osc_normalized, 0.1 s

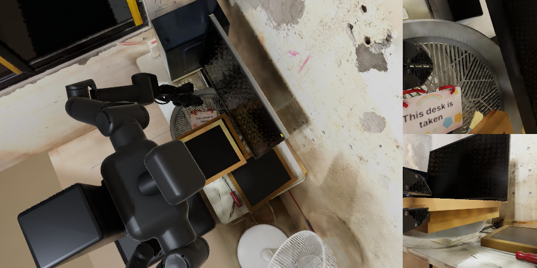R 58 -46 132, 86 51 0, 0 1 -100, 20. L 321 323 52, 64 -30 -70, -42 -91 0, 4. Camera 107 -108 1475, 10 20 -98, 89 -46 0

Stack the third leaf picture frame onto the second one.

[-0.002, 0.002, 0.003, 0.000, 0.000, 0.000, 0.19, 0.000, 0.000, 0.000, 0.000, 0.000, 0.000, 0.94]
